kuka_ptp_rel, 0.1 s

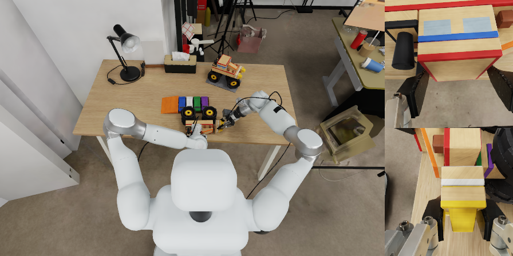R joints 26 49 -71 63 47 -6 -68, 578 -115 58, -2 62 -78, 100 4 1, 31. L joints -40 -70 89 -113 -144 -17 -68, 511 14 53, 61 0 -80, 2 -100 1, 63. Camera -171 20 1177, 55 2 -84, 2 -100 -1

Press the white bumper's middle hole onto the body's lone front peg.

R: PTP_REL {A1 -0.37, A2 0.08, A3 0.23, A4 -0.16, A5 0.40, A6 0.44, A7 0.13}
R: GRIP(18.9)
L: GRIP(52.7)
